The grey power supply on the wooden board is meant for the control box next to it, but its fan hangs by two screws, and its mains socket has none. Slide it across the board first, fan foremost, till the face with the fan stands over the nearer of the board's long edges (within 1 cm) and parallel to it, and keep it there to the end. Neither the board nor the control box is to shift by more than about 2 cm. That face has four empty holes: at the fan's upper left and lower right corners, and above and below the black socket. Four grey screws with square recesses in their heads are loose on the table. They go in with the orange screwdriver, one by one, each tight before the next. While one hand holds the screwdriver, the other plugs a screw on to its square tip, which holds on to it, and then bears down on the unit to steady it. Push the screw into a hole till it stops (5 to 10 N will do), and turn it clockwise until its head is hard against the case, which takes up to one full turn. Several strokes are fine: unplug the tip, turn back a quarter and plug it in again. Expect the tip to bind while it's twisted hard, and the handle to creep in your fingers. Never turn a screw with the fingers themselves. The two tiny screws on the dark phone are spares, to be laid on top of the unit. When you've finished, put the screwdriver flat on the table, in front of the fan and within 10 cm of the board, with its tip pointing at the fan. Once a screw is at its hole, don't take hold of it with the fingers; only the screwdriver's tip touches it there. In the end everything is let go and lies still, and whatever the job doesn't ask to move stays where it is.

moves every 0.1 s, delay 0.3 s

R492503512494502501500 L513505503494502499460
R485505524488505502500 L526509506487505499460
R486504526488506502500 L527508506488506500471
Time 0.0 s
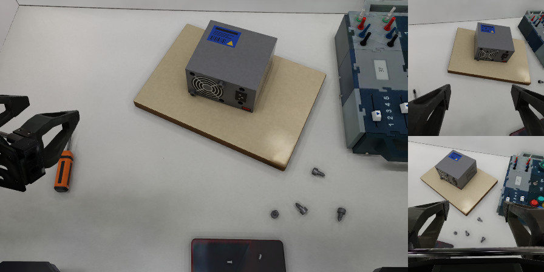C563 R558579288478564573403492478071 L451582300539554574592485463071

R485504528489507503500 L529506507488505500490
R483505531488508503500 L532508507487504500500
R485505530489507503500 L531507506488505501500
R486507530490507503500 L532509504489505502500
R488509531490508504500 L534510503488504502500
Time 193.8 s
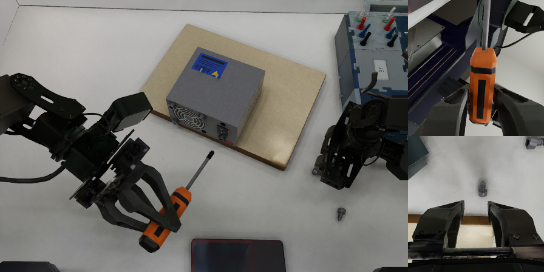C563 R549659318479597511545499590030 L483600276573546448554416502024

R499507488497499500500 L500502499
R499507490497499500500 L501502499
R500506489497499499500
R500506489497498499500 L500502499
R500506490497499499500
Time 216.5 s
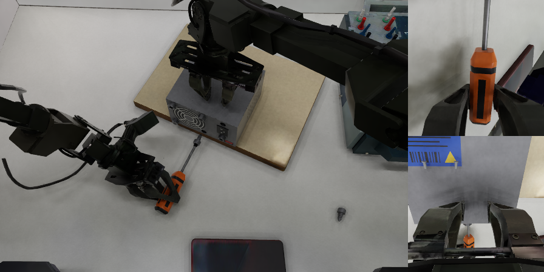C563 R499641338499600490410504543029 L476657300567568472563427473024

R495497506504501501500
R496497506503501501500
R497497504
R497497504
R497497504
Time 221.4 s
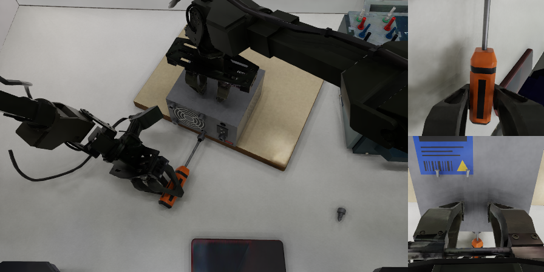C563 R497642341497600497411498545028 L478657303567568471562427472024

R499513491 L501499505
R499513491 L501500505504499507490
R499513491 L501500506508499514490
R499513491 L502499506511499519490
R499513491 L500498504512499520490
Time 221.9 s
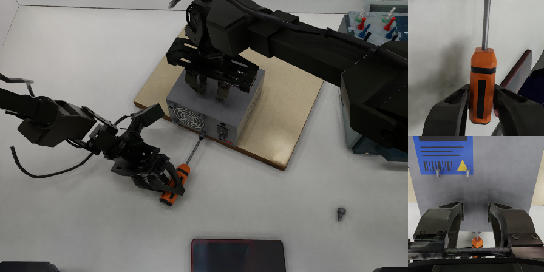C563 R497642341497600497411498545028 L478657304567569471562427471024

R499513491 L499498504513500520490
R499513491 L498498504513500520490
R499513491 L498497504513500520490
R499513491 L498497504513501520490
R499513491 L498497505513502520490
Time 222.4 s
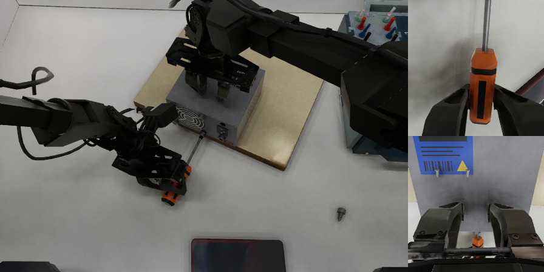C563 R497642341497600497411498545028 L480657304544588481580452464024

R499513491 L498497506513502520490
R499513491 L498497506513502520490
R499513491 L499497507513503519490
R499513491 L500497506512503519490
R499513491 L500498507512503520490
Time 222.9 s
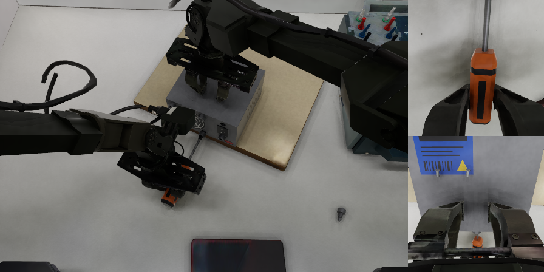C563 R497642341497600497411498545028 L481657303514599495591485460023

R499513491 L500498506512503520490
R499513491 L500497506512502520490
R499513491 L501498506511502520490
R499513491 L502497506511502520490
R499513491 L501498504511502520490
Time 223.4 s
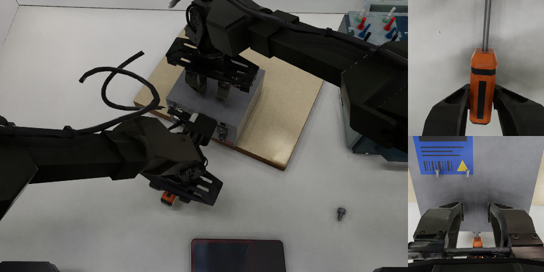C563 R497642341497600497411498545028 L481658302483598511589520459023

R499513491 L501497504512501520490
R499513491 L501497503512501520490
R499513491 L501497503511501520490
R499513491 L501498503511501520490
R499513491 L501498503511501520490
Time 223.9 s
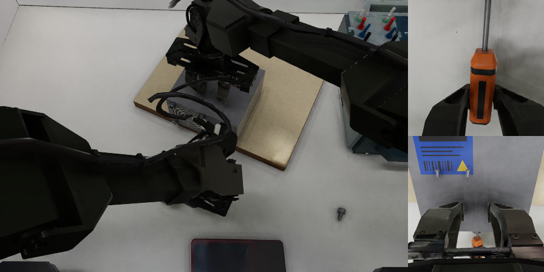C563 R497642341497600497411498545028 L482658303453585525577553464023

R499513491 L500498498508501513490
R499513491 L498498494504501506490
R499513491 L497498491
R499513491 L496498489
R499513491 L496498488498501492490
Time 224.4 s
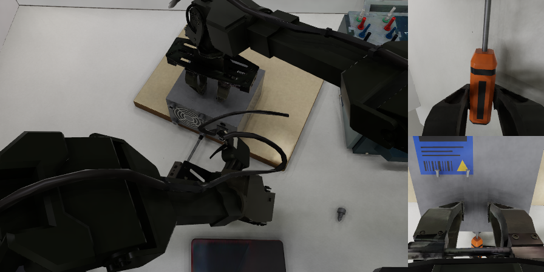C563 R497642341497600497411498545028 L482659302433566535559575472023

R499513491 L496498490495501485490
R498513491 L498496496493500480490
R499513491 L498496500492499479490
R499513491 L497496503491499478490
R499513491 L497497502491499478490
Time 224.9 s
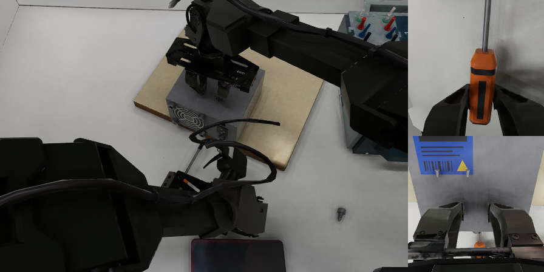C563 R497642341497600497411498545028 L481660297441573533566568467023

R499513491 L498498502491499479490
R498513492 L499498501491498479490
R499513491 L498498500491498479490
R499513491 L498498501491498479490
R499513491 L499498501492498479490
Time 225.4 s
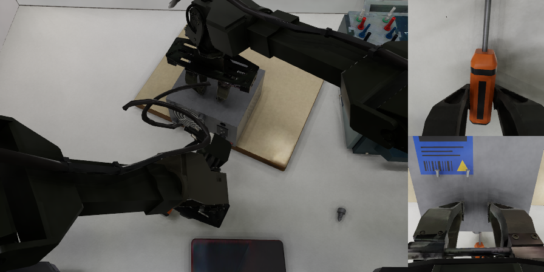C563 R497642341497600497411498545028 L481658297467592519583538459023

R499513491 L498498501491498479490
R498513492 L499498500491497478490
R499513491 L499498501491496478490
R499513491 L499498501491496479490
R499513491 L499498501491495479490
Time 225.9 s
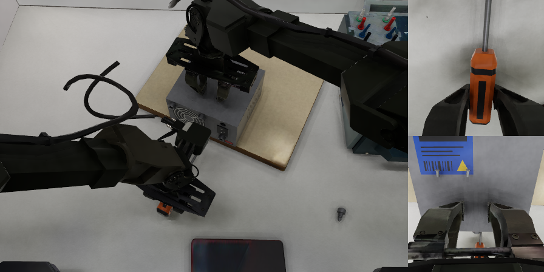C563 R497642341497600497411498545028 L480657298497600504589504454023

R499513491 L499498501491495479490
R499513491 L499499501490495479490
R499513491 L498500500489495480490
R499513491 L497501499489495480490
R498513492 L498501497488496480490
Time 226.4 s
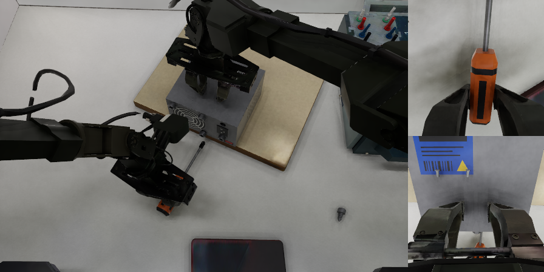C563 R497642341497600497411498545028 L479656299529595490584469455023

R499513491 L498501497488496480490
R499513491 L498501497488497480490
R499513491 L499500499489497480490
R499513491 L500499504493498487490
R498513492 L502499507497499494490
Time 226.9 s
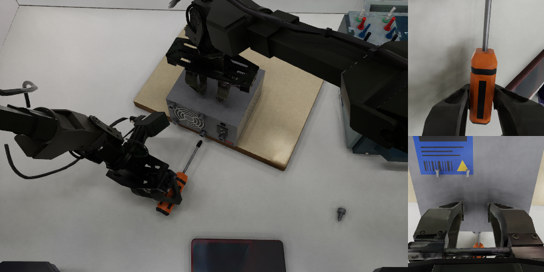C563 R497642341497600497411498545028 L478657299557579476570438464023

R499513491 L503499509
R499513491 L502500504
R499513491 L500500502
R499513491
R499513491
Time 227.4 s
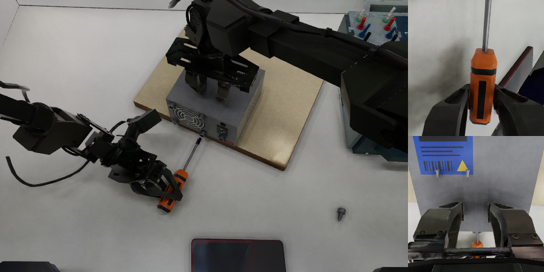C563 R497642341497600497411498545028 L478657301568568472561426471023

R499513491
R499513491
R499513491
R499513491
R498513492
R498513492
R499513491
R499513491
R499513491
R498513492 L499500501498500499490
R499513491 L498500501496500499490
R499513491 L498499503497500499490
R498513492 L499499503
R499513491 L500499504
R499513491 L501500505
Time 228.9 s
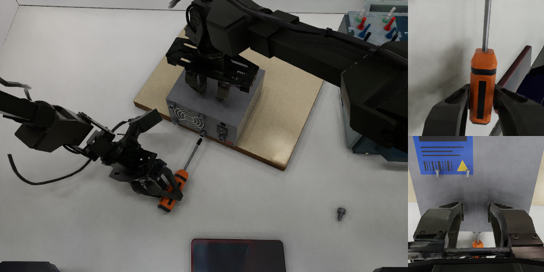C563 R497642341497600497411498545028 L478657301568566469560425473023

R498513492 L501500506
R499513491 L502499505
R499513491 L502499504
R498513492 L501499502
R499513491
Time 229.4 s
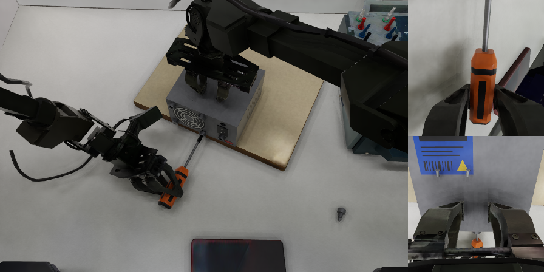C563 R497642341497600497411498545028 L478657303569566469560425473023

R499513491
R498513492 L501500502
R498513492 L501500502
R499513491
R499513491 L500499502
R498513492
R498513492
R499513491
R499513491
R498513492
R498513492 L501499503
R499513491 L502499504
R499513491 L503500505
R499513491 L503500505
R498513492 L501501503504500506490
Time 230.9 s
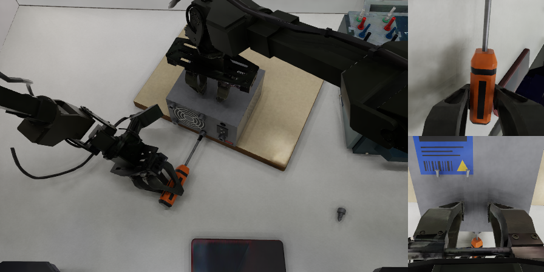C563 R497642341497600497411498545028 L478657304569566469560425473023

R498513492 L500501501507500514490
R499513491 L500500501510500519490
R499513491 L499500502511500520490
R498513492 L498500503512500520490
R498513492 L498499502512500520490
